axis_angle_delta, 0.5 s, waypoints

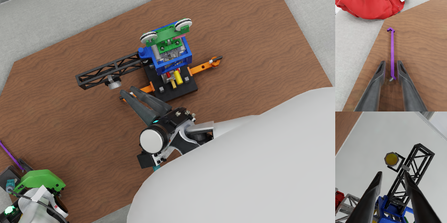R 306 37 153, 91 41 -9, -17 56 81, 30. L 308 292 30, 83 25 -50, 27 -96 -3, 17. Camera 151 45 817, 15 -8 -99, -45 -89 0

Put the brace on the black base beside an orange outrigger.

right position: 0.0 0.0 0.0; rotation: -0.83 0.55 0.07 0.1; gripper: 3.1
left position: 1.5 0.4 -0.8; rotation: 0.46 -0.04 -0.89 0.3; gripper: 1.7
